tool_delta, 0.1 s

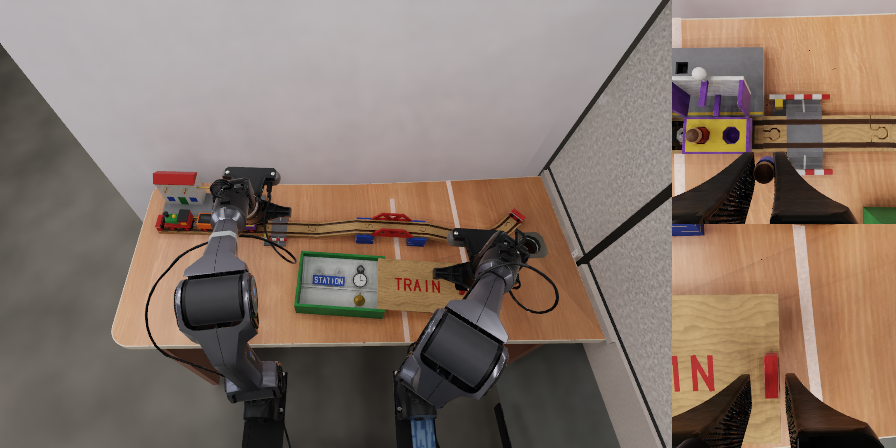R 284 832 337, 1 99 17, 100 0 -7, 22. L -178 815 497, 1 93 37, 100 0 -3, 13. Camera 921, 0 86 50, 100 0 0

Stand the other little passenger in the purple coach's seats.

R500500500500500500501 L514469524500500501497
